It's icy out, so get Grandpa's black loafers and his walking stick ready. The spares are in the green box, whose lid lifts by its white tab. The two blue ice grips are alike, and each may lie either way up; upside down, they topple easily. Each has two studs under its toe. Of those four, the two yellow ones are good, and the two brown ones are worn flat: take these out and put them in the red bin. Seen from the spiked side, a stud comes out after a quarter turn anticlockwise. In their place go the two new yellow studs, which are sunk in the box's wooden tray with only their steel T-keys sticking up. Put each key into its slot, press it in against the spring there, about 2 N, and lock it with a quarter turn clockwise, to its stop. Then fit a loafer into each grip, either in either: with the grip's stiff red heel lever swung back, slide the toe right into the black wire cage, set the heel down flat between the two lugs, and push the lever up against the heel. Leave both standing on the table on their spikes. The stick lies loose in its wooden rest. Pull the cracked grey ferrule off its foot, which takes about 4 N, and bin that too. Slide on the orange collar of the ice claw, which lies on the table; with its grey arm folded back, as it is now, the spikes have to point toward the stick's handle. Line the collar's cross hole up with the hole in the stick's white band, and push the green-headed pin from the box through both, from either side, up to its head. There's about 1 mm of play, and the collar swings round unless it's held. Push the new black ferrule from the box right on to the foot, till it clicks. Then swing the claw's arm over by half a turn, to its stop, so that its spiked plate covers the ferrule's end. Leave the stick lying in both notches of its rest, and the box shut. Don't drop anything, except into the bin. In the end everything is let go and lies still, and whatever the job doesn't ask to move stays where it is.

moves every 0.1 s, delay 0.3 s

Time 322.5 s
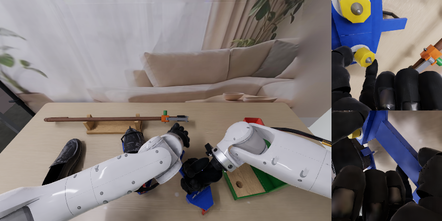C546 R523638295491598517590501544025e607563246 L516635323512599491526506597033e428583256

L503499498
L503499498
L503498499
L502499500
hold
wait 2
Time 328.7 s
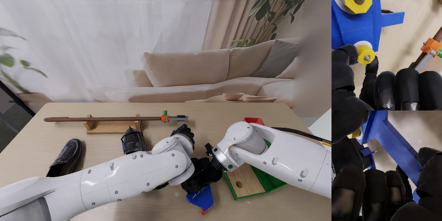C546 R523638295491598517590501544025e607563246 L518636323496600494534507594020e433580261

L498503498500512500490
L498503498499512500490
L497503498499512500490
L497503499500507500490
L497504499
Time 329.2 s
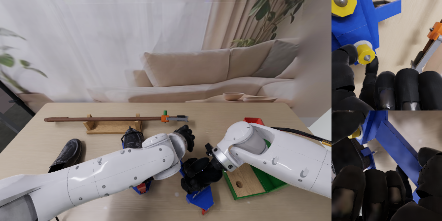C546 R523638295491598517590501544025e607563246 L519636323496600495554507584020e427578261

L497504499
L497504499
L500500500
hold
hold
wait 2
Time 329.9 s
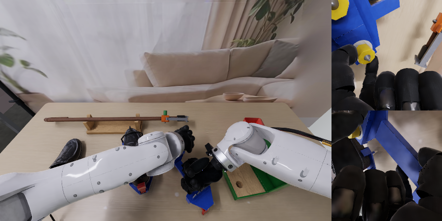C546 R523638295491598517590501544025e607563246 L519636322496600495559506581020e425577261

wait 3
L500501499500506499490
L500502498500513498490
L499502498500516499490
L498502498500516499490
L498502499500515499490
L498501499500515499490
